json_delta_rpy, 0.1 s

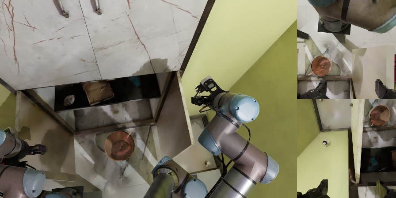R 370 -360 1389, 49 -2 -87, 0 100 -2, 88. L 221 393 1220, -1 0 -100, -9 100 0, 87. Camera 52 -32 2183, 38 -10 -92, -9 -99 7

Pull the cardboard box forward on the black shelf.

{"left": {"position": {"x": -1.0, "y": -0.2, "z": -0.4}, "grip": 0.95}}
